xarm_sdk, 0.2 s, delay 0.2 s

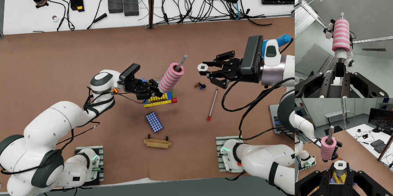R 411 -150 637, 29 76 -58, 90 -43 -12, 37. L 353 8 508, -39 -81 44, -67 58 47, 23. Camera 237 72 1203, 14 -1 -99, -7 -100 0
right.set_servo_cartesian([411.2, -149.6, 637.1, -168.3, -53.4, 54.9])
right.set_gripper_position(352)
left.set_servo_cartesian([352.5, 8.4, 508.1, 47.2, -49.9, 9.7])
left.set_gripper_position(219)

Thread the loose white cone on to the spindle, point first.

right.set_servo_cartesian([444.1, -91.1, 754.6, -126.1, -61.1, 3.5])
right.set_gripper_position(0)
left.set_servo_cartesian([352.5, 8.4, 508.2, 47.2, -49.9, 9.7])
left.set_gripper_position(0)
